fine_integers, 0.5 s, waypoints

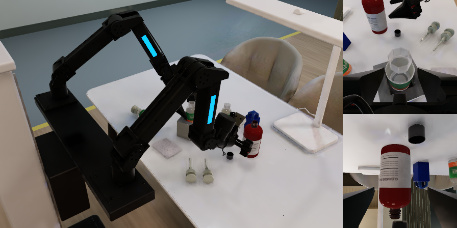R 481 -236 97, 86 11 -49, -13 99 0, 82. L 432 -8 105, 9 -78 -62, -99 -11 -1, 57. Camera -269 -857 871, 47 67 -57, 82 -58 0
48107,-23593,9714,-1401,20805,772,8152,43193,-843,10508,17869,-16027,8731,5743

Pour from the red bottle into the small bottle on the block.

49922,-23783,10517,-657,20411,449,8360,43153,-782,10549,17878,-16042,8701,5756
